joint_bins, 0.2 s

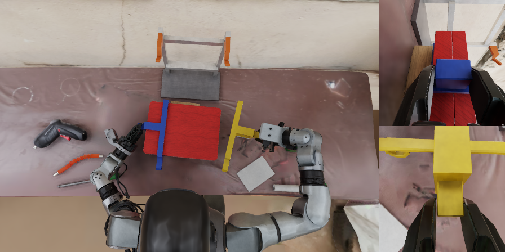R joints -34 -78 21 15 26 0 78, 266 -248 116, 15 53 -83, 98 -20 4, 20. L joints -10 17 36 11 -91 67 -15, 288 166 79, 84 -54 0, 0 -1 100, 32. Camera 158 2 860, 17 -1 -98, 4 -100 2

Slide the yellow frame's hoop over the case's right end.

124 135 132 132 123 120 134 0 128 128 128 128 128 128 128 0
